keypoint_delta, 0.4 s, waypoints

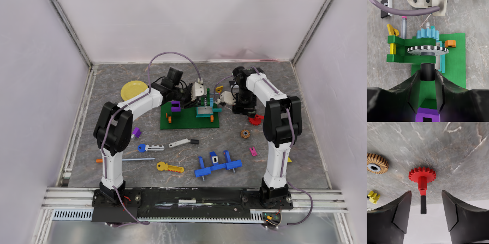R 287 891 542, 14 99 0, 16 -2 99, 56. L 34 849 568, 81 57 15, 3 21 -98, 24. Camera 962, -3 88 48, 100 3 0

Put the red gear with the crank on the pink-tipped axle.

R506501495506498498507500489 L500500500500498509500502491
